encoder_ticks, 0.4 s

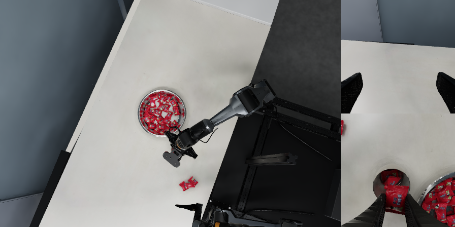R joints 52 119 -98 3 64 -22, 273 72 126, 8 12 -99, 95 -32 3, 25. L joints 17 24 -45 -3 46 3, 190 335 339, 92 12 -37, 13 -99 0, 100. Camera 282 164 1463, 6 -16 -98, -93 -35 0
2641,3404,930,2079,2780,1798,25,2246,2326,1541,2017,2570,2080,100

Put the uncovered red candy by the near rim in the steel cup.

2660,3426,912,2070,2784,1861,0,2246,2326,1541,2017,2570,2080,100
